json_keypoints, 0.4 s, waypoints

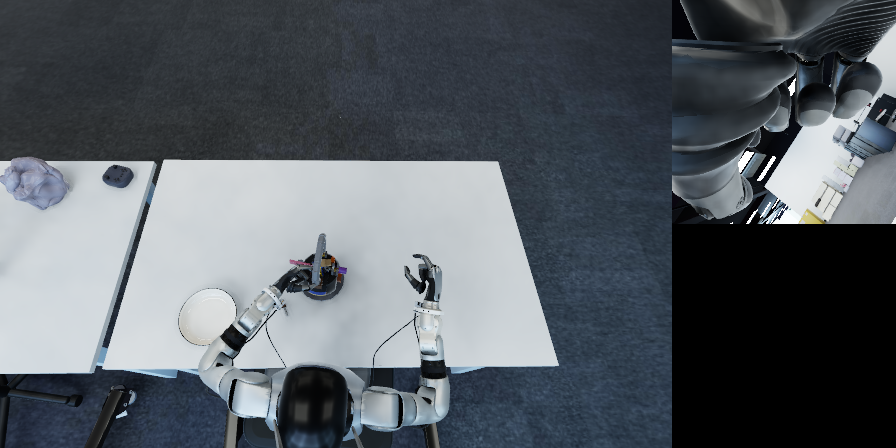R 353 -216 273, 50 84 19, 66 -52 54, 30, tips -40 73 130, -38 116 129, -32 75 77, -47 78 73, -57 81 60. L 312 43 178, -5 -100 1, 100 -5 -1, 19, tips 14 80 130, 12 112 129, 14 81 76, 29 84 75, 42 84 66. Camera -6 -28 1121, 48 2 -88, 8 -100 2
{"right": {"points": [292.0, -317.2, 249.8, 335.9, -203.1, 259.1, 369.3, -229.3, 286.2], "thumb": [-39.6, 72.7, 129.9], "index": [-37.9, 116.1, 129.5], "middle": [-32.5, 75.4, 77.3], "ring": [-47.1, 77.8, 72.9], "little": [-57.0, 80.7, 59.9]}, "left": {"points": [317.6, 163.2, 177.6, 331.7, 42.5, 178.3, 292.4, 44.3, 178.6], "thumb": [14.0, 79.5, 130.2], "index": [11.8, 112.3, 128.9], "middle": [13.9, 81.3, 76.4], "ring": [29.1, 83.8, 74.7], "little": [42.4, 84.4, 66.2]}}

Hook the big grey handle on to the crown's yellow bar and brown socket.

{"right": {"points": [292.1, -317.2, 249.8, 334.7, -202.1, 258.1, 370.4, -230.0, 286.9], "thumb": [-39.7, 73.2, 129.6], "index": [-37.9, 115.5, 129.3], "middle": [-32.5, 75.4, 77.4]}, "left": {"points": [317.7, 162.2, 177.3, 336.2, 41.2, 178.0, 288.1, 43.4, 178.1], "thumb": [13.7, 78.3, 130.8], "index": [11.4, 115.0, 129.7]}}
